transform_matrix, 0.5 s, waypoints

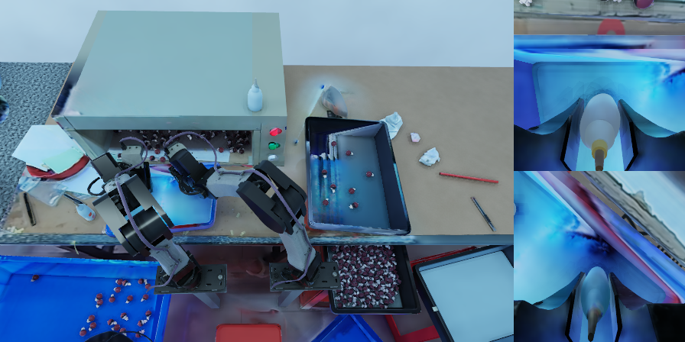R 317 206 46, 56 50 -66, 67 -75 0, 25. L 308 349 37, 67 -2 -75, 1 -100 3, 37. Camera -159 -4 926, 50 -3 -87, -3 -100 2
right matrix: 0.495 0.665 0.559 0.317 0.440 -0.747 0.498 0.206 0.749 0.000 -0.662 0.046; gripper: 0.025
left matrix: 0.745 0.013 0.667 0.308 0.031 -0.999 -0.016 0.349 0.666 0.033 -0.745 0.037; gripper: 0.037

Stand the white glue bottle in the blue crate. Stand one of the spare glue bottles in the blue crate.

right matrix: 0.507 0.644 0.573 0.314 0.428 -0.765 0.481 0.204 0.748 0.001 -0.664 0.031; gripper: 0.000
left matrix: 0.720 0.012 0.694 0.315 0.019 -1.000 -0.003 0.349 0.694 0.015 -0.720 0.033; gripper: 0.000
